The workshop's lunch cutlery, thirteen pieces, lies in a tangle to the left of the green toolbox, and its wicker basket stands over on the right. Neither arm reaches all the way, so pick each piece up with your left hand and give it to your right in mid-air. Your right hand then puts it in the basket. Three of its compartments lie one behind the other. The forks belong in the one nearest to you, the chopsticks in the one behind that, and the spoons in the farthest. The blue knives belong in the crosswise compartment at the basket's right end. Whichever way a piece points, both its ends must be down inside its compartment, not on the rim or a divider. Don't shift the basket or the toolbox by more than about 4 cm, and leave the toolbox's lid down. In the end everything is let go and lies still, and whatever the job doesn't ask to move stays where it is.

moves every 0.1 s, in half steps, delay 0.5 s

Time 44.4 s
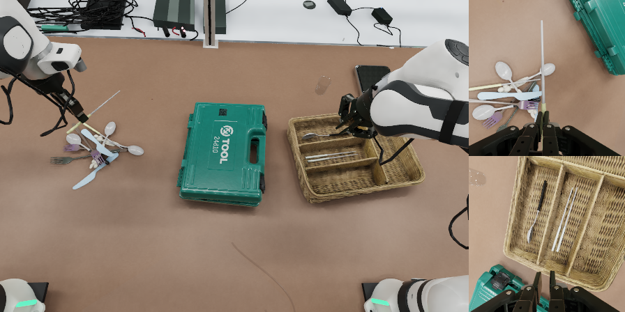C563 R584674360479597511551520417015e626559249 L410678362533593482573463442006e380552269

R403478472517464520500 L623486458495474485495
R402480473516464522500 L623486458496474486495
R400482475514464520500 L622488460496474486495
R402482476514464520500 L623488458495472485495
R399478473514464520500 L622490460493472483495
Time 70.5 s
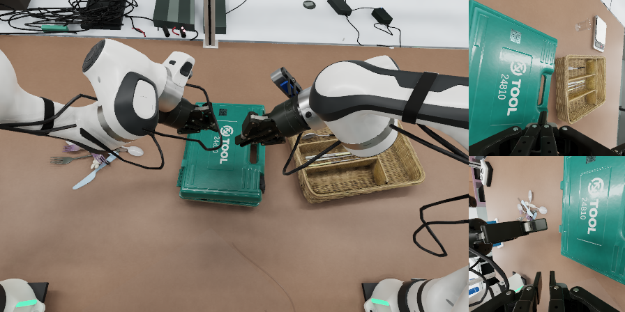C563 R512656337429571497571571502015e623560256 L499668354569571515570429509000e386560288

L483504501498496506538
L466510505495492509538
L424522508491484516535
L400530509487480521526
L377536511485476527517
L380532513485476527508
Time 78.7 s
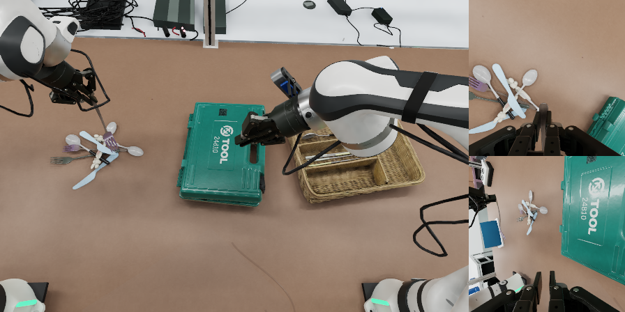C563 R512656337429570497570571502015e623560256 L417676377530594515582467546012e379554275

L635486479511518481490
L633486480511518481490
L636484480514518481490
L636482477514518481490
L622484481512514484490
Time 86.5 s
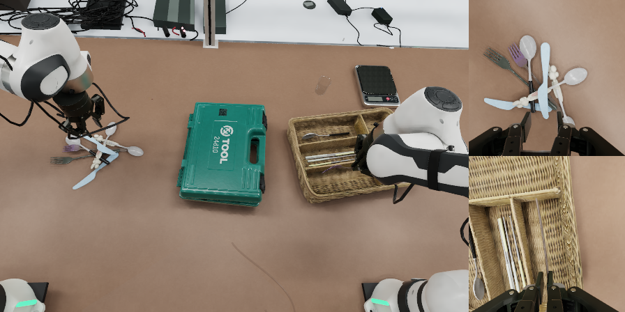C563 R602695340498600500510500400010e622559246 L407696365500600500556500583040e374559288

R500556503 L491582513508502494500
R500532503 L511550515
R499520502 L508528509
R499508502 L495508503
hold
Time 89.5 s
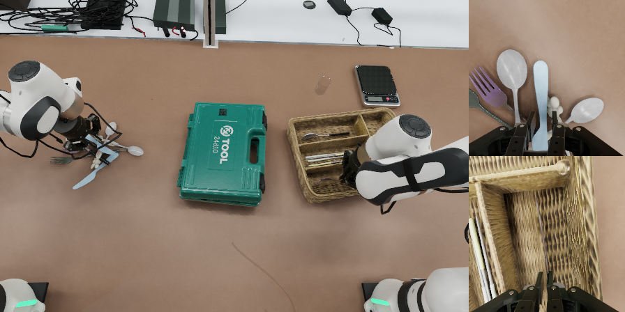C563 R602719340497600500511500401010e625563273 L398723371513598516556479580027e368571303

R500468500 L500464500500500500489
R500424497 L500418497498500499489
R500396494 L501388496
R495378493505486507500 L505368494504510495490
R492380493510472513500 L513368490508520491490
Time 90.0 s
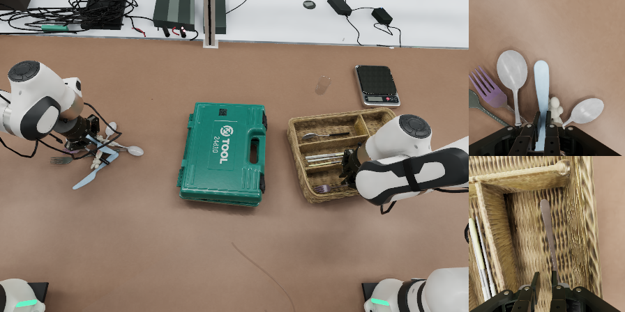C563 R602719340497600500511501401019e625562268 L398722371513598516556479580012e368568300

R477388493513464519500 L546386484510526485490
R462392491514458520500 L571398482512528484490
R428408491516456522500 L610428479512528484490
R413424491516458522500 L617452477513526485490
R390450493516458522500 L626476479513526485490
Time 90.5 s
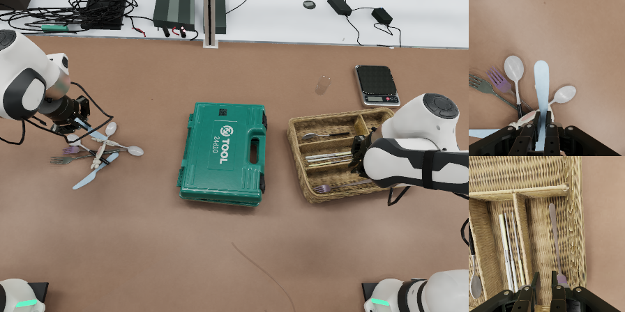C563 R601696341495600503518504402019e623560246 L399697372516597518559476577012e371558285

R385464493516458522500 L625484481514526483490
R385474496519458521500 L628484481513526485490
R384478497519458521500 L626482482513526485490
R380476495516458522500 L626482482513526485490
R381476498516458522500 L628484481514528483490
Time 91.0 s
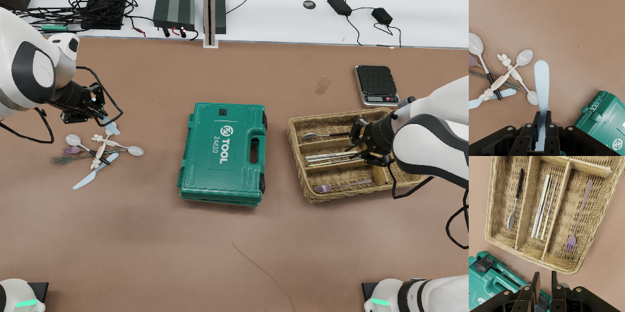C563 R585672340475596512552524418019e631563226 L423677367533592522572460556012e387552264

R381474498517458523500 L628484481513526485490
R382476496517458523500 L628484483513526485490
R382476496517458520500 L628482483515526486490
R381474498517458520500 L628484483513526485490
R392476497514462520500 L615484483512524486490
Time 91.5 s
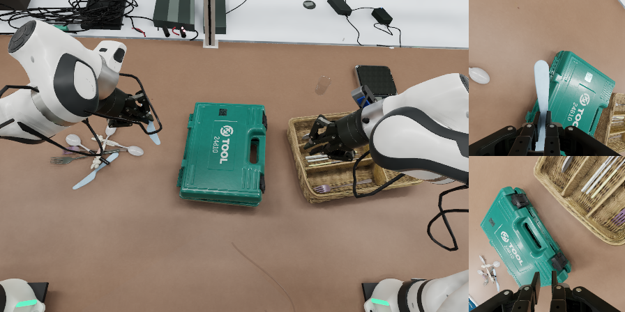C563 R554664338453587512573546449019e635561234 L457672361550584523578445531012e389552265

R406478498513468519500 L600486488510520488490
R439484497508478512500 L565492495508514494490
R459488496503486508500 L542496497504508495490
R484494497502494504500 L514498502
R494494498 L505500504
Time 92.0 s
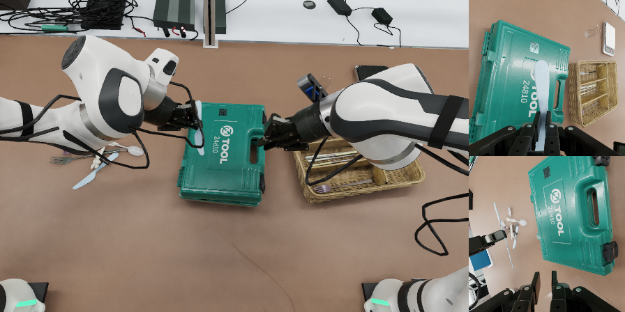C563 R524658337435576503575564488019e629559250 L491667354565574518574433504012e387556278

R500498497
R498498496
R498498496
R498496496
hold
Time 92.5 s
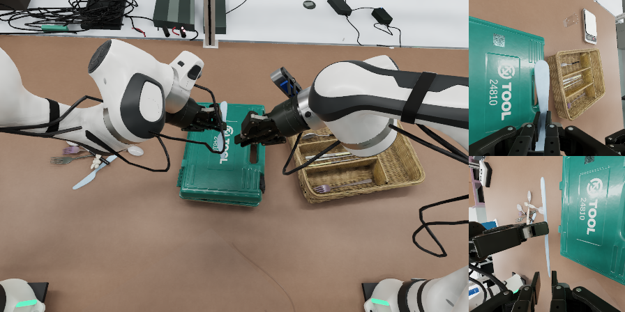C563 R512656337430571497571570502019e623560256 L503665353570570515571430494012e388560286

hold
hold
hold
hold
hold
R491510511500498500508
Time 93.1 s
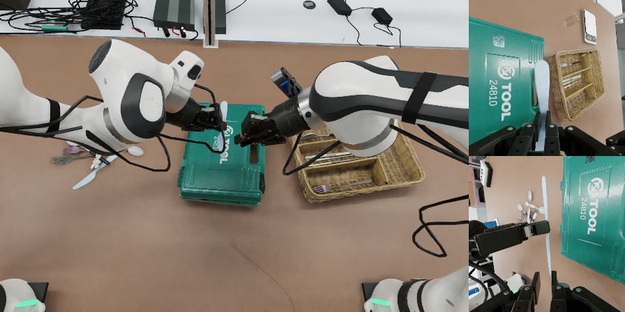C563 R512656337429571497571571502019e623560257 L503666353570570515571430494012e388560287

R483520520500496500508
R464540527500496500506
R454550529499496502500
R454544516
R461534509
R476518500
R484514500
R495508503
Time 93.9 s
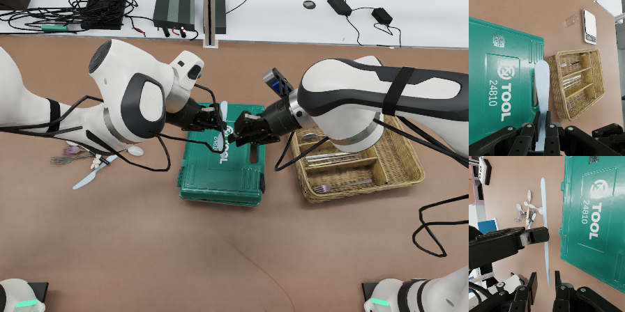C563 R506663340429571495571571504028e618561262 L503666353570570515571430494012e388560287

R496502505
R497500503
hold
hold
hold
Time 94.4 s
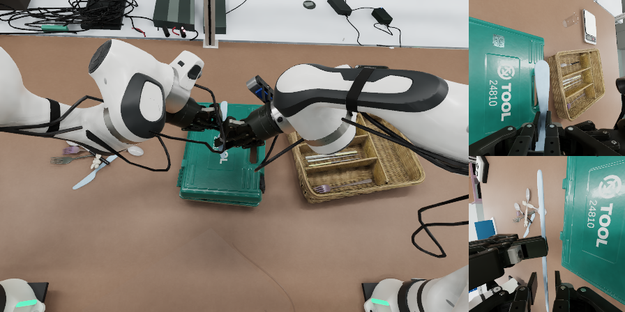C563 R500668341429570495570571504028e611563268 L503666353570570515571430494012e388560287

R499502502500500500472
R499500502500500500472
R500500503500500500475
R500500503500500500485
R500500500500500500493
R500500500500500500493
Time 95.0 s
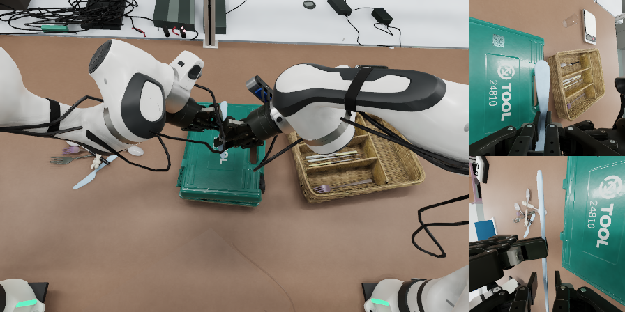C563 R500668341429570495570571504026e611563268 L503666353570570515571430494012e388560287

R500500500500500500493
hold
L498500499500500500524
L498500499500500500524
L487486497500500500523
R500500500 L474472496500500500514
R519500503 L434454488500502506505
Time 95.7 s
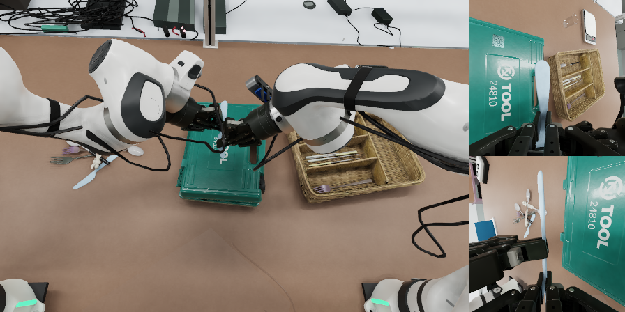C563 R500668341429570495570571504007e611563268 L503665353570569515571430494012e388560287

R539500504 L417450484499502507500
R534498500 L432466484499502507500
R567496502501496493497 L428502483498504514500
R603498509502496486497 L396528489496506523500
R646498515499496480497 L364548496495508530500
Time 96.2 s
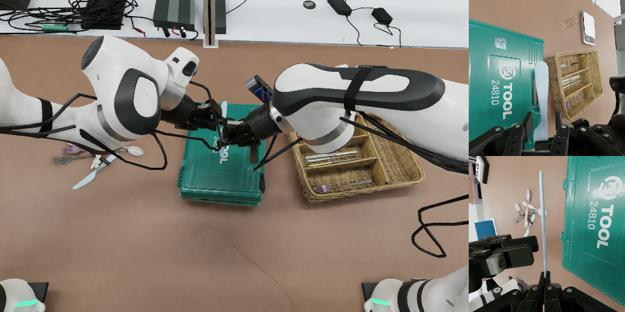C563 R500668342429570495570571504002e612563268 L498660353570570515571430494036e389557277

R647494510499494480497 L377548492495508530500
R640504509500496476497 L383554489495506530500
R637510510500496476497 L377554492495506530500
R638512511498496477497 L378550495497508531500
R640512512500496479497 L380552492497508531500
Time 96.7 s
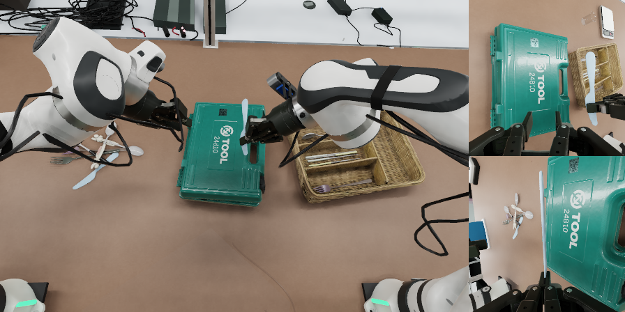C563 R519669345434575495575566506002e618561264 L475661350560579512580441492036e399553250

R637518513500494479497 L377552492496506529500
R635520508500494479497 L379554493496506529500
R636524511500496479497 L378554495498508530500
R637528513500496479497 L382554493497508531500
R633532511500494479497 L393548495498506527500
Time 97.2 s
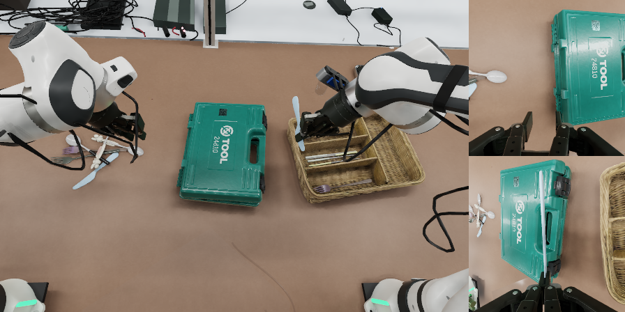C563 R556670349451587493586549509002e629559256 L444675348536593506593465487036e401554247

R631536513501494477497 L405544497498504524500
R632542516501496477497 L438530499497502516500
R630544514500496479497 L462518499499500510500
R629546516500494479497 L487506502
R629548519500494479497 L494502498
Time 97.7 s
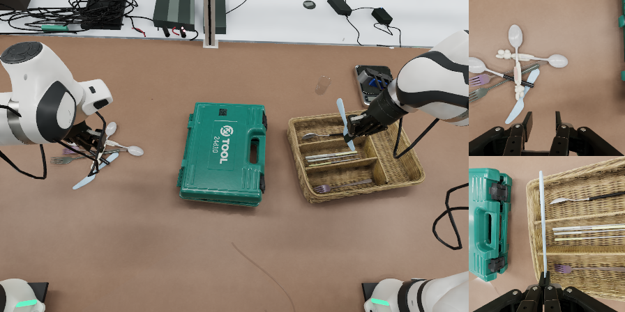C563 R596678354471595492595530514002e633559256 L410690345508600501598492481036e402554251

R613544516501496480497
R601540511500496482497 L496498502
R566524509500498487497
R542514507501498493497
R514504502
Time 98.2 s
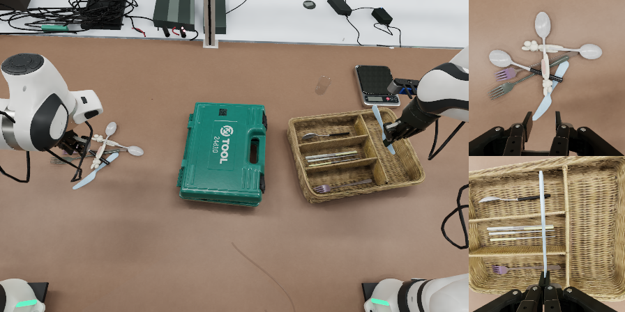C563 R628688357489599492598512518002e633560262 L401694345501600500598500480036e401554256

R504502498
R500500497
hold
hold
R501514498 L504512514
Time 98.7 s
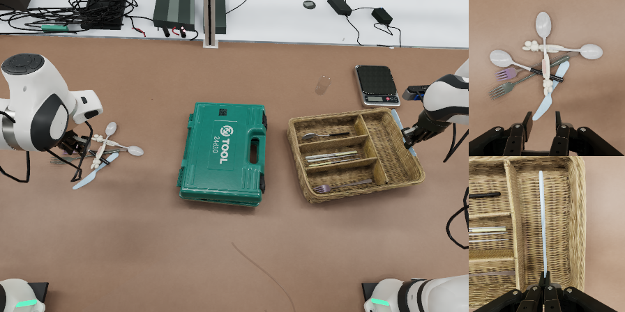C563 R647695360501600493598500520002e634562269 L400694345500600500598500480036e401554256

R504530498500498500497 L506522529500502500500
R507556501499496502497 L509528542
R506540502 L507528541500502497500
R505546504 L512540553500504500500
R500546503 L522560561e606560552
R500568500 L520576562500504500500
R500558503 L517574541
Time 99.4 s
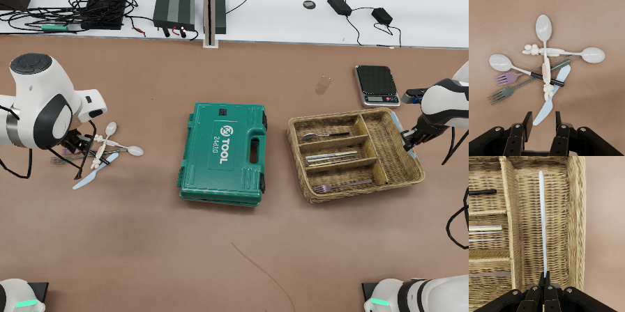C563 R648700359502600492598500521002e633563272 L401697349499600500598501479036e401555262

R500538503 L509560523
R500518503 L502540510
R502516501 L503528505
R499510502 L506510505
R499504502 L502502504
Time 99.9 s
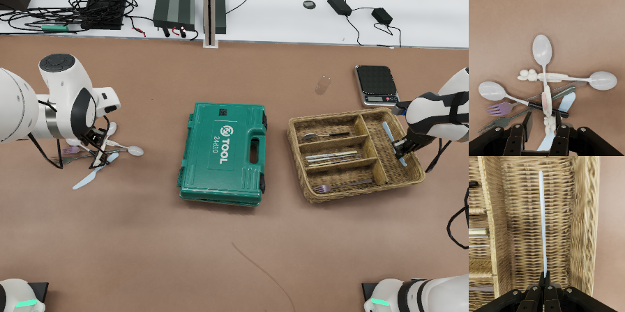C563 R649714359502600492598500522002e632566282 L403711361499600500597501477036e414565276

L499498504
hold
hold
hold
hold
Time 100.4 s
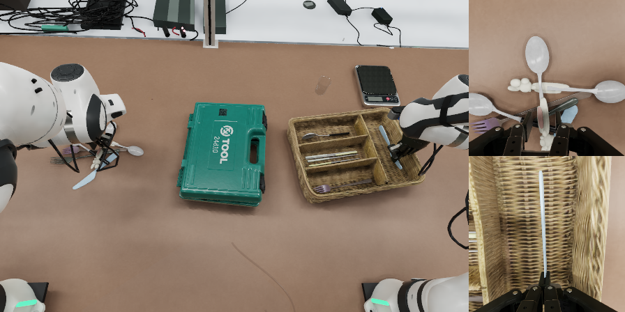C563 R649718360501600492598500522002e631568287 L404719363500600500597500477036e419572282

hold
R500502500 L500506500
R500504500 L500512500
R500504500 L499512502
R502504501 L499510502
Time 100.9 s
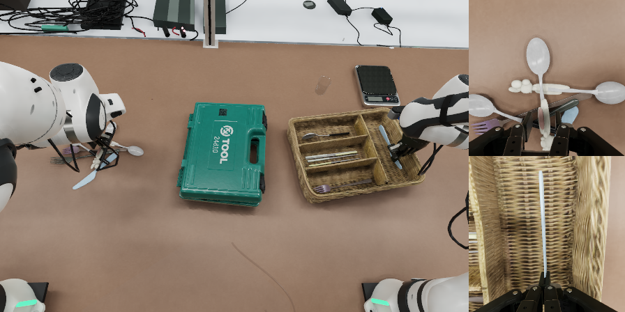C563 R649718360501600492598501522002e631568287 L404719363500600500597500476036e419572283

R502504501 L500510503
R502506501 L499512502
R499506502 L497512503
R499506502 L500508503
R502506501 L500506503
R502506501 L500506503
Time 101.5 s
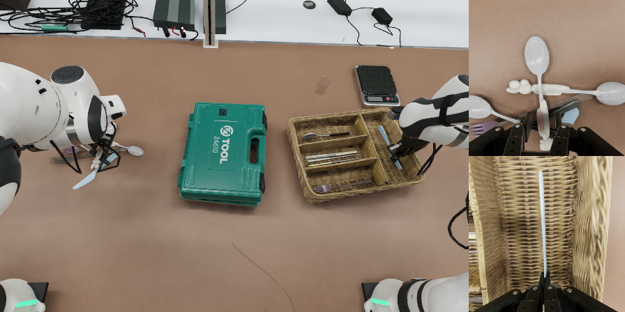C563 R649719360501600492598501522002e631569287 L404721363500600500597500476036e419573283

R502506501 L499508502
L499506502
hold
hold
hold
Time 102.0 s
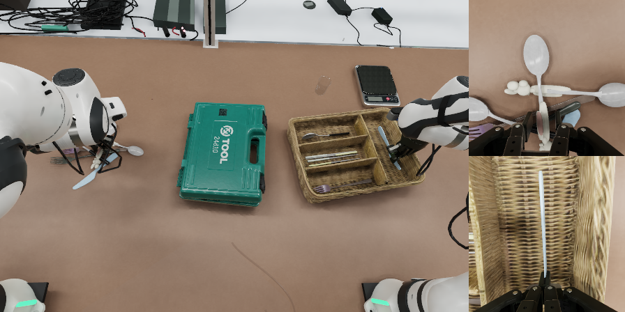C563 R649720360501600492598501522002e631569288 L404723363500600500597500476036e420574284

R500500500 L500500500
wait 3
R500500500500500500514 L500500500500500500465
R500500500500500500510 L500500500500500500465
R500500500500500500509 L501500498500500500468
L503502497500500500478
R500480500 L503486497500500500483
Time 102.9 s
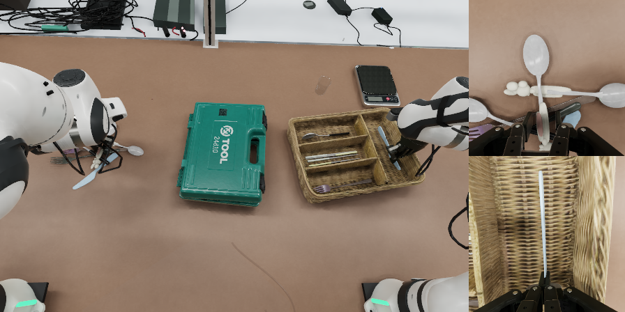C563 R649721360501600492598501522002e631569289 L404723363500600500597500476036e420574285

R500462500 L503472497500500500483
R500414497 L500432497498500499483
R501382496 L498404496
R495360493499502507500 L500386494498498496490
R491362492497504516500 L501390493500496494490
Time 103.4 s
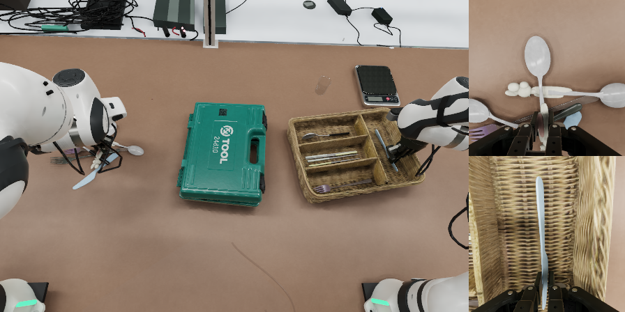C563 R649720360501600492598501522012e632569287 L404723364500600501597500476018e419573284

R462378489497506519500 L512394489500494487490
R437388488497506519500 L524396484500494482490
R396418479497504519500 L543420474499494480490e304458492
R434464485498502511500 L532458478499496489490e356486505
R428480485499504510500 L545458481501496490490
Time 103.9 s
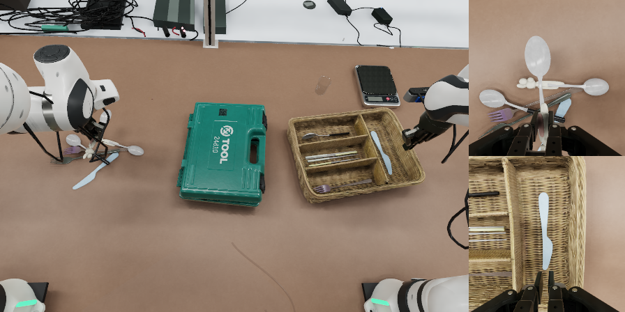C563 R647694360497600493598504521012e634562269 L405703364503600501597497477018e407562276

R402482482498506514500 L575464475502494486490
R359470474499504520500 L601466463501494480490
R363480472500506518500 L591486462501494480490
R373488475500508518500 L598490463501492480490
R369484477500506518500 L602488464500492479490
